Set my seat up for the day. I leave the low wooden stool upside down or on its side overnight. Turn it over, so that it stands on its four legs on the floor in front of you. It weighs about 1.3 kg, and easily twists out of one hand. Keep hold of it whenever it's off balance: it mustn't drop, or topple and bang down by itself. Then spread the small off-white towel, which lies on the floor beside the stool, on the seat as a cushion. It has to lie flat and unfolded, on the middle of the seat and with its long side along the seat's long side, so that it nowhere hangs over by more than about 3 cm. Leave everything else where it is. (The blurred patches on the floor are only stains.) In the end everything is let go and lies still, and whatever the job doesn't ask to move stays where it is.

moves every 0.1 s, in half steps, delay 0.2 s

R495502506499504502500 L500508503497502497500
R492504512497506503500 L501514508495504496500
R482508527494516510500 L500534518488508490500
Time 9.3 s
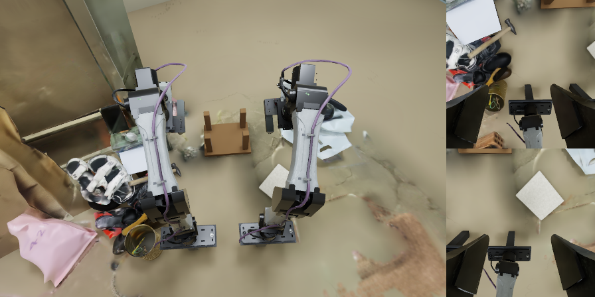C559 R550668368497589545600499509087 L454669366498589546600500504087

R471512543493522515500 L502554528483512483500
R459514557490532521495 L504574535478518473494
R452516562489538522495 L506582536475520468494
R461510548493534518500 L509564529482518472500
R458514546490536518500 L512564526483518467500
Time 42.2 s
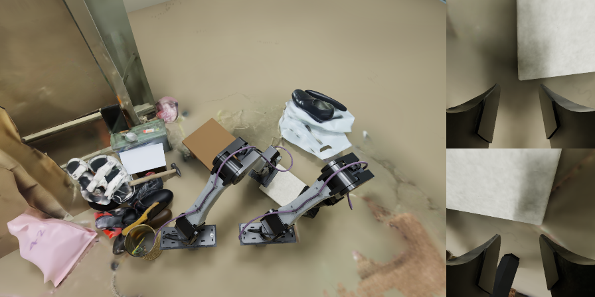C559 R586780334476595521573532440054 L548778367531593520575489434054

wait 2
R505520497 L506516500498498499500
R510536495500498497500 L508530499
R512546492 L511540499498496499500
R506550487 L511544499497494500500
R503544487 L514536502498494499500
R505538488 L523524507501494496500
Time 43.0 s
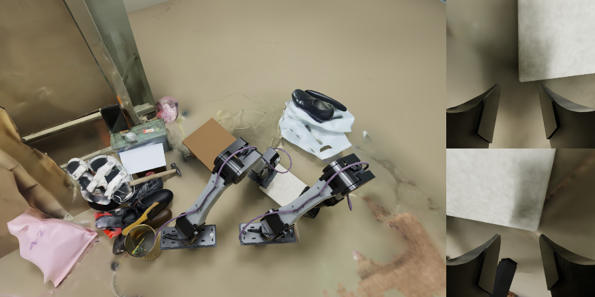C559 R588784334477595521574531440054 L547781366530594518575489435054

R503534490 L528516511504496495500
R502532489 L528516511504496495500
R500530487497496500500 L525516508504498495500
R498526487497496500471 L520516507503498497473
R495524488497496500471 L518514507503498497473
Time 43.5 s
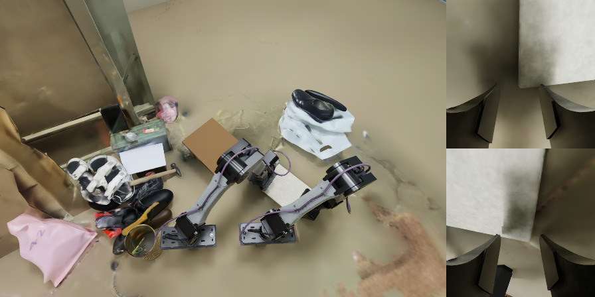C559 R590789334478595522574531440054 L548786365529594518576488437054

R493522489496498502460 L518514507503498497460
R492522488496498502471 L516514509503498497473
R492520488496498502481 L515512507503498497485
R485520490496498505490 L516510506500498497493
R485520490496498505490 L516508506500498497493
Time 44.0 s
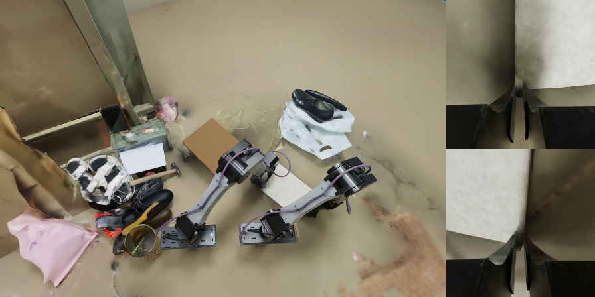C559 R591790334479595522575530441010 L548787365529594519577489437009

R485518490496498505490 L516508506500498497493
R485518490 L516508506
R485518490 L516506506
R485518490 L515504505
R485518490 L515504505
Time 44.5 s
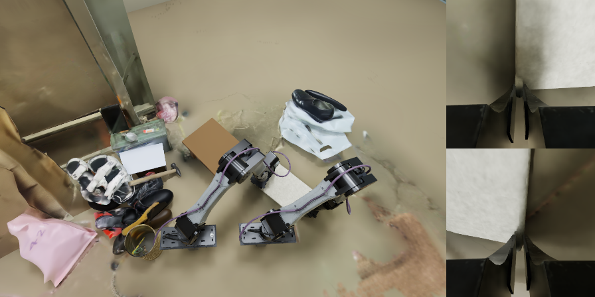C559 R591790334479595522575530441009 L548788366529594519577489437009

R485518490 L515504505
R487506491 L513492506
R485494493496498502490 L512482505504498498493
R485460495496498499490 L507454504506496500493
R486428498 L505426504509496502493
R486386504495502496491 L497388503512494505493
R482360508494502498491 L490356505513494506493
R467352511491504498491 L478342510516492509493
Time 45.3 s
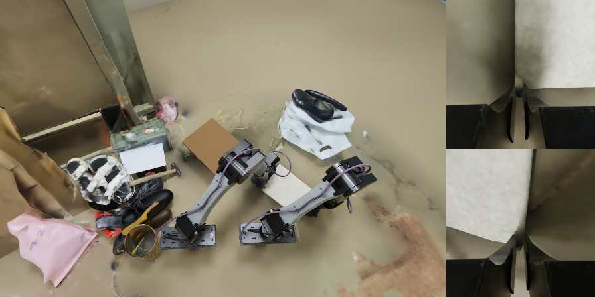C559 R592785334481595523575529441009 L548785365527594520577491437009

R451354508487504502491 L464348508515492513493
R429362505484506507491 L447362507511492518493
R417368505481508510491 L435370508512492520493
R410370510481510510491 L429370518513494519493
R408368518482510508491 L433362529514496515493
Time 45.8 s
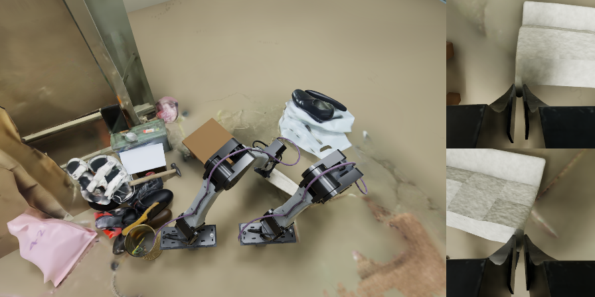C559 R592757341491596526578523442009 L547759371524591533580500440009

R406370527484512507491 L433354545516498511493
R405372531485514505491 L433352551519500511493
R400378533485516505491 L429356552519500511493
R399384532483516504491 L425360551519502511493
R396390535483518504491 L419366557519502511493
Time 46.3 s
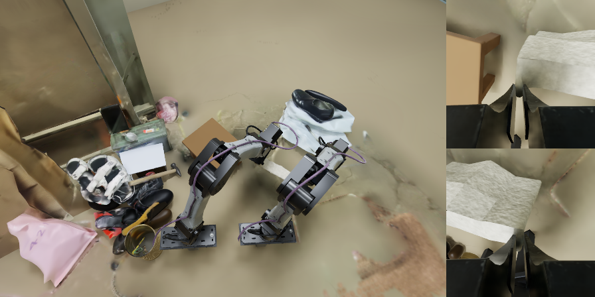C559 R579733350494597522579518442009 L535737379513589543583513446009

R394396538485518503491 L420370560518504510493
R400414533485520503491 L426388555518506507493
R410432528486520501491 L434404549516506506493
R420448523486520501491 L439414543516508506493
R446470511486516501491 L461426530513508503493
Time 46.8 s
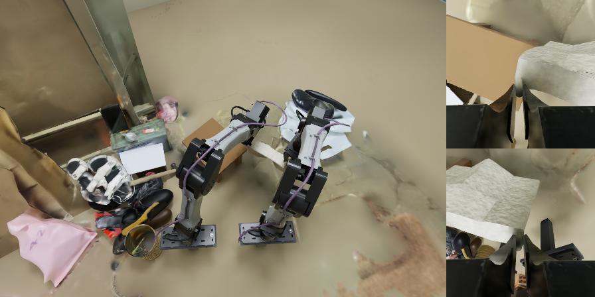C559 R562713363497598519578514439009 L519720393505585552584525452009

R445478518487514500491 L459428536514508502493
R441480526489514498491 L454432542516508500493
R428478541491512498491 L442432553517506499493
R443482533493510499491 L456438542515506497493
R447490531494512498491 L464442545517508496493
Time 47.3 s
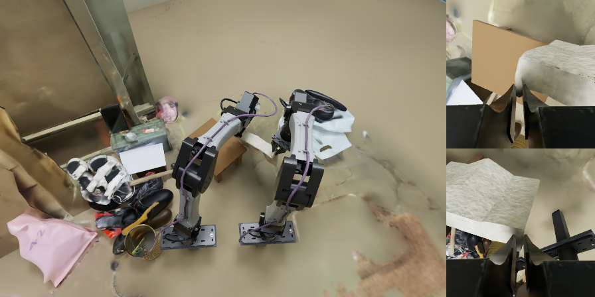C559 R550706370499599514575510435009 L509715401501583556582531452009

R444494531493514496491 L463448553517510496493
R431494544494512495491 L454450566520510496493
R443494538497510497491 L467456556518510494493
R445500540495512496491 L471470559517510496493
R445504540495512496491 L471484562514512496493
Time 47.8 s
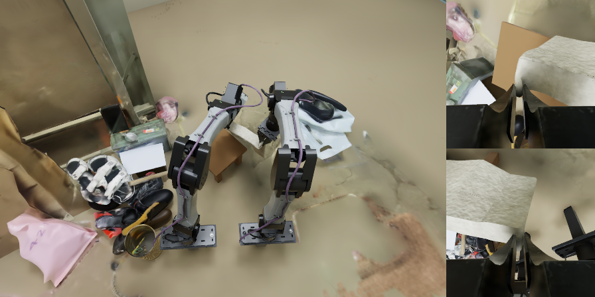C559 R538705378500599512574508434009 L496710409498580560582535455009

R432508552497512495491 L459490573515512497493
R443508538498510496491 L469488558512510495493
R446520533498510496491 L471498552512512495493
R447530528498512496491 L473506550514512496493
R447536531500510494491 L470514551514512496493
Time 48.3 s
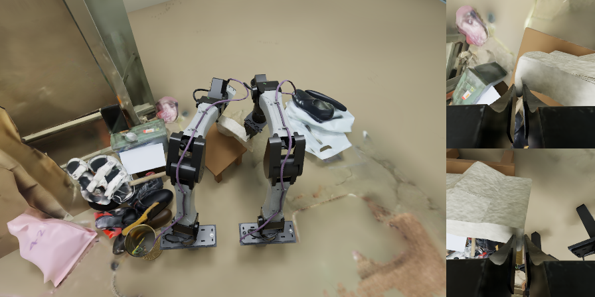C559 R527706386501599510573506432009 L485711418497578563582538457008

R439550519503508497491 L461534530510510498493
R439558506507506498491 L457550508506510500493
R446560496508506499491 L463552497503510500493
R446558483511504502491 L464544487502510501493
R446548480519504506491 L462532483503508503493
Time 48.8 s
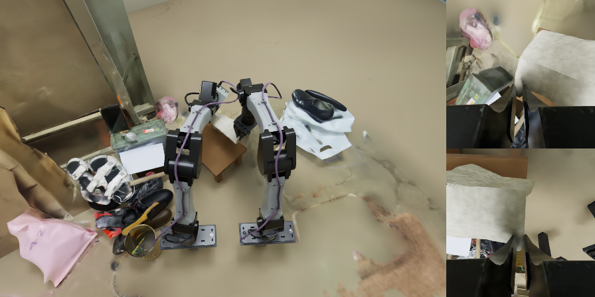C559 R517715388502600507571504430009 L477719421498577564580539455009

R441542471522504508491 L457534474502508501493
R452518482520502507491 L469510484506508500493
R451522487522502511491 L469502490507508501493
R451532487525502514491 L469500490506508502493
R449542477525502514491 L464510480500508506493
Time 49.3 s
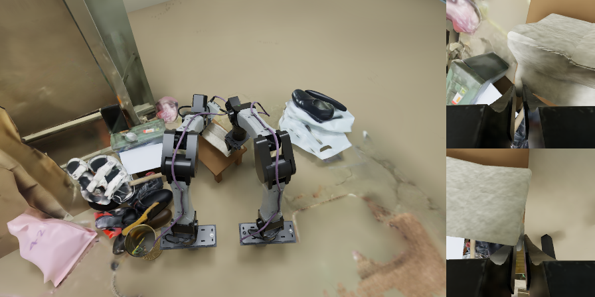C559 R509727380500600510571507429009 L468733414496583556578538450008

R452526485522502514491 L467504483502508504493
R456518496524502515491 L470500492503506505493
R462516499521502515491 L474500496503506505493
R466516494520502514491 L477502499502506504493
R466512494517500514491 L477506496500506506493
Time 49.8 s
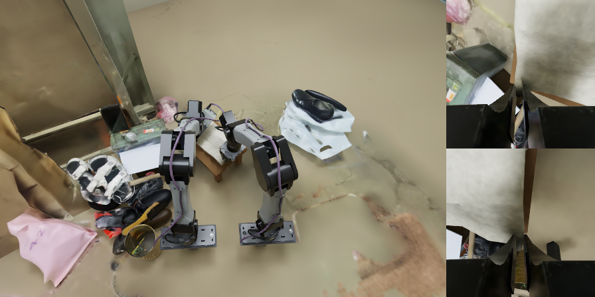C559 R503737374496598518570516431009 L463739409495586551575537446008

R470506495515500513491 L479508497500504506493
R471502497514500512491 L483512496
R473500495514500512491 L483514496499502504493
R474500494512500510491 L480514496
R474500494512498510491 L480514496499502504493
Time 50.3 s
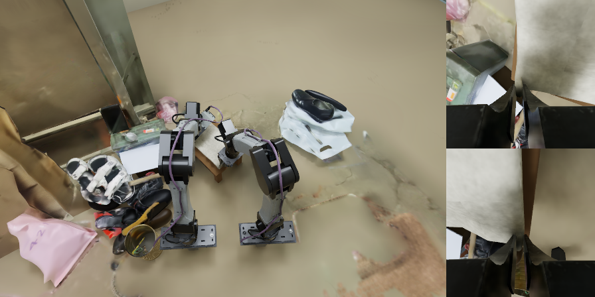C559 R500742372492597524569523431009 L461741407494587549573538443008

R477500493511498509491 L480512496499502504493
R479494497509498508491 L483508498
R481490497506500508491 L487506500
R483486498506500508491 L489502501
R483486498506500508491 L489502501
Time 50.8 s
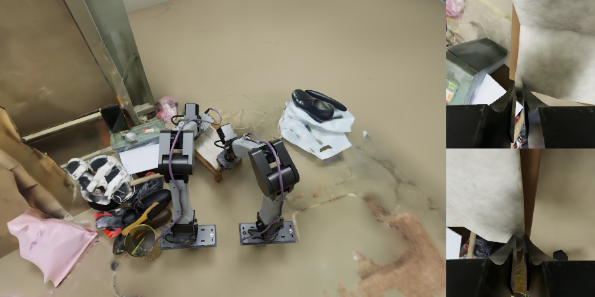C559 R499745371490596527569526432009 L459743406493588547572537441008

R486486498506498505491 L489502501
R486486498506498505491 L489502501
R487488500506498505491 L492502501
R493494499 L494500500
hold
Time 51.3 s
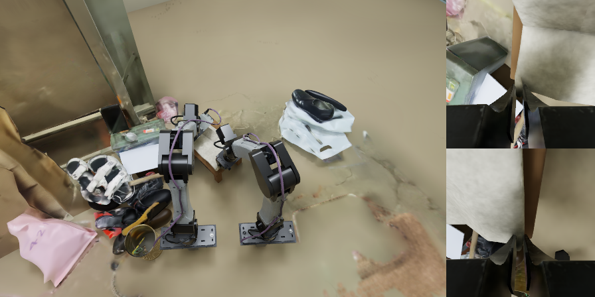C559 R497743371488595528568529433009 L458743406493588548572538441009

hold
hold
hold
hold
hold
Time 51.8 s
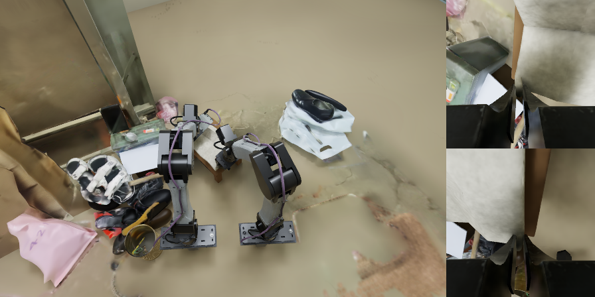C559 R497743371486595530568531433009 L458743406492587548571538441009

R489502488 L488500490
R477502478 L477500478
R480502480498500499530 L480498480500500500532
R492500491500502497530 L490486494503500500532
R503500503501504498525 L505474507507502498525
R508500507501506498500 L509478502
R510478503503508497512 L507456504502502494510
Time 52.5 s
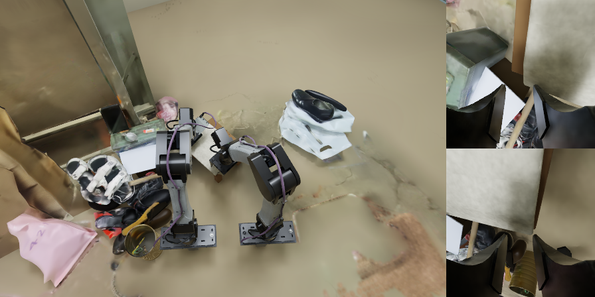C559 R493743368485595528569531435035 L453746403490588547572538443039

R514454502507510495512 L505434507502502491510
R526428488518518494514 L493408515501498477513
R541414477528526489509 L481392526498494462507
R554414467531534485512 L467386527496488452510
R564424465531540479508 L470392516490488447506
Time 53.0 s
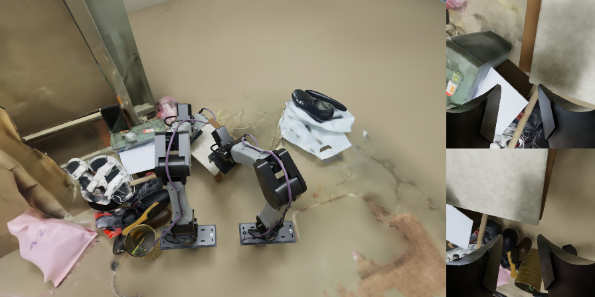C559 R492735367483592536566537434050 L452739406494587548574536444053

R558460481520534480506 L499440492487494457500
R551492493508526481500 L525490474480500467500
R543514502500518482500 L538534459474504478500
R534518503499512483500 L536534465476504482500
R527514505499510486500 L527526478483502486500
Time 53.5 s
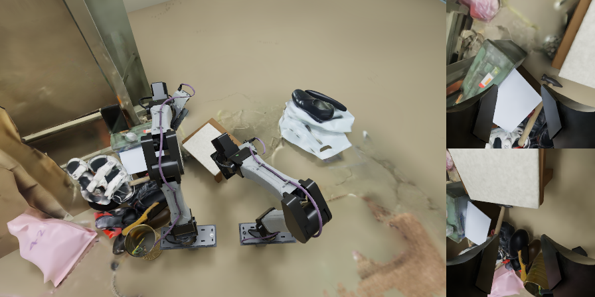C559 R497721362491585552557547433058 L443720413506584554584525451061

R525514505500508487500 L524522484486502488500
R520512504499506489500 L518516489489500491500
R514512502499504492500 L512504495494500495500
R509508502 L507496501
R504504501 L503494503
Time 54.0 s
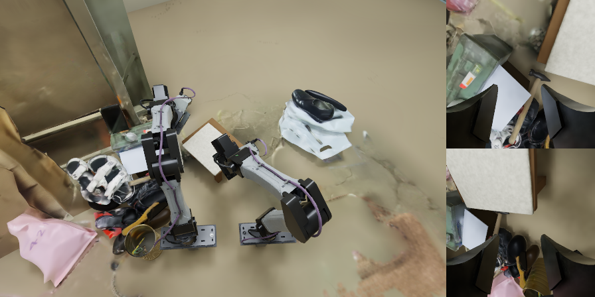C559 R500722362497585552557544431058 L446724409512588546584515449061

hold
hold
hold
hold
hold
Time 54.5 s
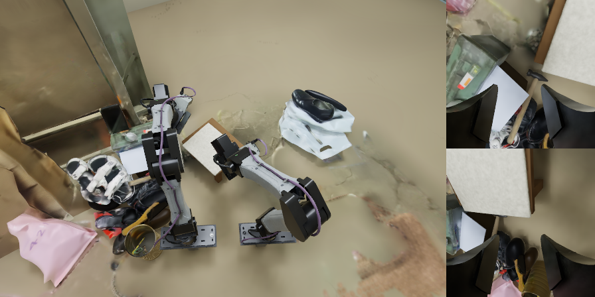C559 R501723362499585552557543430058 L447724409513588546585514449061

hold
hold
hold
hold
hold
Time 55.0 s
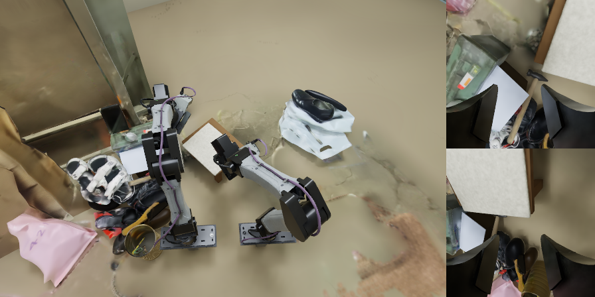C559 R501723362499586552557543430058 L447724409513588546585514449061

hold
hold
hold
hold
hold
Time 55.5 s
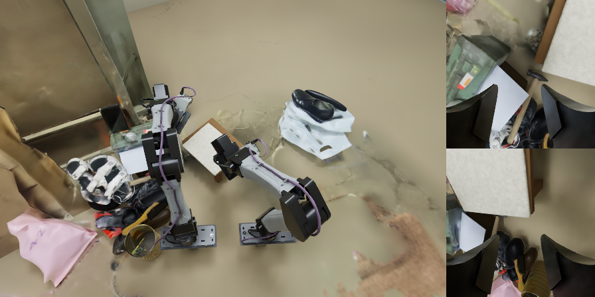C559 R501723362499586552557543430058 L447724409513588546585514449061

done
